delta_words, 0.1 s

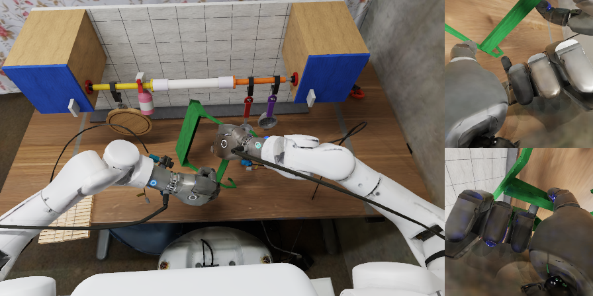R 24 714 429, 14 83 53, 87 15 -46, 17, tips -42 -152 238, -40 -177 238, -19 -147 138, 2 -149 134, 22 -156 126. L -43 759 356, 34 53 78, 91 3 -41, 42, tips -75 142 227, -75 196 228, -35 155 128, -17 158 123, 1 165 116. Camera 903, 0 85 52, 100 0 0

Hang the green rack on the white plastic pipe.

R right 0 tipaway 0 close 17t500500500i500501500r500500500 L right 9 up 1 tipaway 1 cw 2 tipleft 2 close 1t500500500i500500500r500500500
